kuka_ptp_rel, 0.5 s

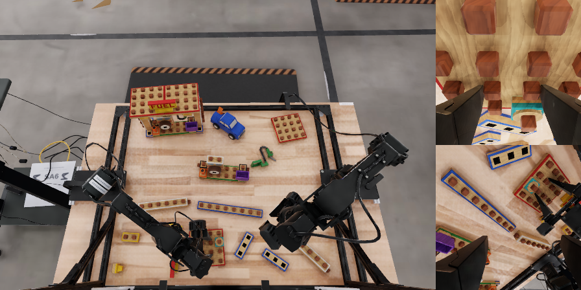R joints 38 91 86 -61 19 -101, -177 -131 239, 1 51 -86, -70 62 35, 59. L joints -37 121 77 -22 -19 143, -237 50 31, 3 -50 -86, 100 7 0, 45. Camera -296 6 1050, 42 1 -91, 0 -100 -1

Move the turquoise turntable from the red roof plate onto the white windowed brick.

R: PTP_REL {A1 -0.73, A2 3.68, A3 -3.43, A4 9.74, A5 -0.17, A6 19.19}
R: GRIP(57.8)
L: GRIP(31.7)
